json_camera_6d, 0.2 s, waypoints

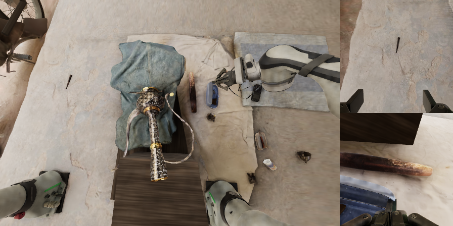R 262 -186 678, -76 7 64, -7 -100 3, 2. L -711 -24 323, 5 -29 96, 100 3 -4, 88. Camera 685, -2 -20 -98
{"right": {"position": [0.262, -0.186, 0.678], "rotation": [-0.642, 0.026, -0.767, -0.074, -0.997, 0.028], "gripper": 0.002}, "left": {"position": [-0.711, -0.024, 0.323], "rotation": [0.017, -0.958, -0.287, 0.999, 0.030, -0.040], "gripper": 0.088}}

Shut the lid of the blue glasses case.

{"right": {"position": [0.258, -0.202, 0.681], "rotation": [-0.391, 0.078, -0.917, -0.076, -0.996, -0.052], "gripper": 0.000}, "left": {"position": [-0.711, -0.024, 0.322], "rotation": [0.018, -0.958, -0.287, 0.999, 0.030, -0.040], "gripper": 0.088}}
